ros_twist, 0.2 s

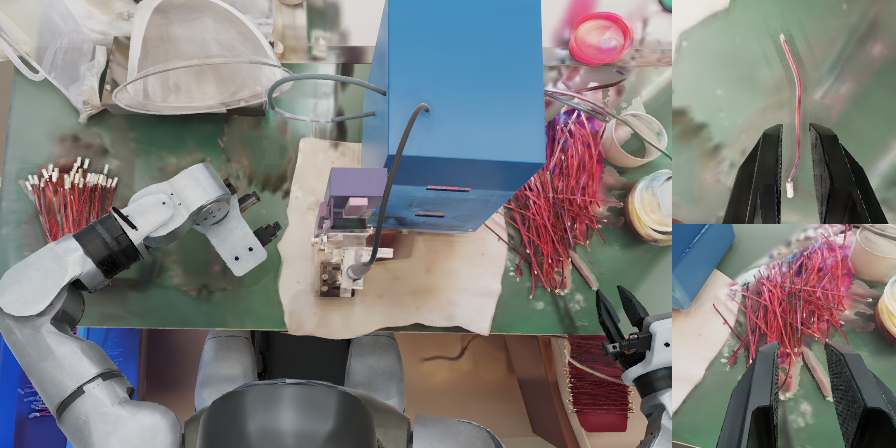R 147 -399 115, 87 16 -47, 17 -98 -1, 24. L 247 102 39, -6 -5 -100, -58 82 -1, 13. Camera 148 -2 855, 12 -6 -99, -1 -100 6

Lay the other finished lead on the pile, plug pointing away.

right_twist: {linear: {x: 0.000, y: 0.000, z: 0.000}, angular: {x: 0.00, y: 0.00, z: 0.00}}
right_gripper: {position: 0.024}
left_twist: {linear: {x: 0.001, y: 0.005, z: -0.070}, angular: {x: 0.02, y: 0.00, z: 0.02}}
left_gripper: {position: 0.014}
